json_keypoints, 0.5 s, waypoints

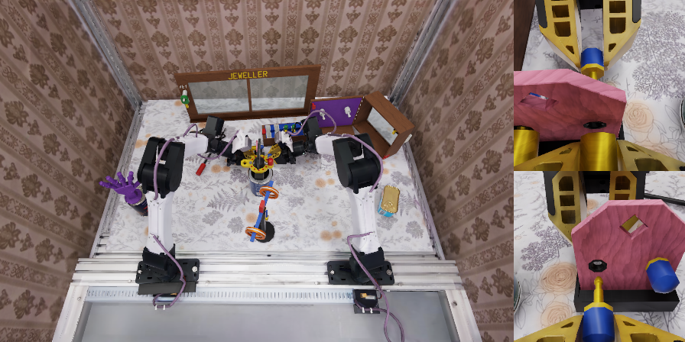R 423 -32 46, -4 93 -36, 100 4 0, 15. L 418 45 47, 2 -86 -51, -100 -2 -1, 18. Camera -172 -22 947, 50 4 -86, 2 -100 -4
{"right": {"points": [427.6, -143.9, 88.5, 405.4, -32.5, 45.8, 440.5, -31.1, 45.8]}, "left": {"points": [415.4, 148.1, 108.1, 398.6, 44.7, 46.5, 436.8, 45.3, 46.8]}}

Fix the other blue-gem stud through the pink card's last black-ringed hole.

{"right": {"points": [427.1, -141.2, 87.8, 412.0, -29.5, 45.2, 432.3, -28.7, 45.1]}, "left": {"points": [416.4, 142.1, 107.0, 409.3, 38.9, 45.4, 429.2, 39.3, 45.7]}}
